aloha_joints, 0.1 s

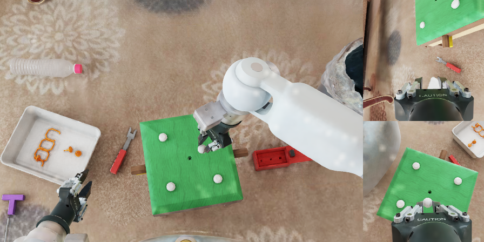R joints -9 59 -41 92 -15 -20 -79, 388 -30 272, -15 23 -96, 84 55 1, 21. L joints 111 -46 -26 -124 43 19 10, 302 250 267, 73 -16 -66, -68 -14 -72, 36. Camera 106 14 1238, 34 1 -94, 4 -100 0
[1.935, -0.809, -0.456, -2.173, 0.749, 0.324, 0.169, 0.35, -0.165, 1.023, -0.715, 1.605, -0.262, -0.343, -1.376, 0.21]

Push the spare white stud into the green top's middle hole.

[1.935, -0.809, -0.456, -2.173, 0.749, 0.324, 0.169, 0.37, -0.158, 1.094, -0.758, 1.552, -0.277, -0.329, -1.356, 0.00]
